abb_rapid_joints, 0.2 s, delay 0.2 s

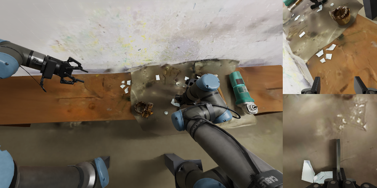R joints -74 -96 -134 -41 91 38, 414 -314 23, -1 0 -100, -37 -93 1, 5. L joints -62 -106 -99 -94 52 168, 546 259 181, -6 -73 -68, -78 46 -43, 55. Camera 240 -38 736, 33 -2 -95, -4 -100 1
T_ROB_R: MoveAbsJ [-73.7,-96.0,-133.8,-41.2,91.4,37.9], vmax, fine, tool0;
T_ROB_R: g_MoveTo 4.6;
T_ROB_L: MoveAbsJ [-61.5,-106.1,-98.6,-93.9,51.9,168.4], vmax, fine, tool0;
T_ROB_L: g_MoveTo 55.4;

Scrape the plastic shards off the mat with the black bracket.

T_ROB_R: MoveAbsJ [-71.1,-97.3,-132.2,-41.1,91.7,43.4], vmax, fine, tool0;
T_ROB_R: g_MoveTo 0.0;
T_ROB_L: g_MoveTo 56.3;
